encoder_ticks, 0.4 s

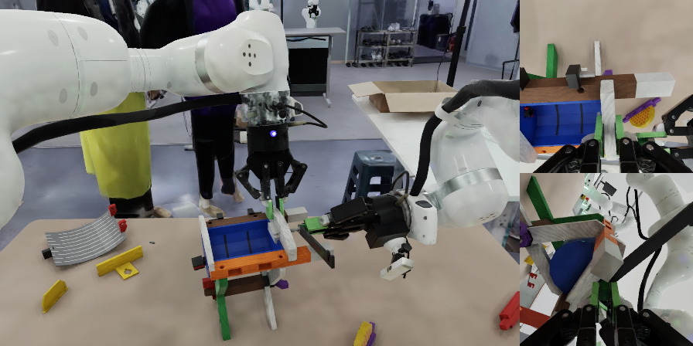R joints 28 21 -26 -118 87 75 99, 485 -95 182, -27 96 0, -52 -14 84, 15. L joints -28 34 -11 -63 -6 87 -52, 520 -31 193, -24 -8 -97, 27 -96 1, 14. Camera -90 -28 567, 90 3 -44, 3 -100 -2
2367,2292,1751,703,3040,2905,3176,15,1729,2433,1918,1330,1982,3041,1455,14

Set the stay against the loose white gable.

2373,2288,1757,698,3047,2916,3176,0,1728,2433,1918,1330,1982,3041,1455,0
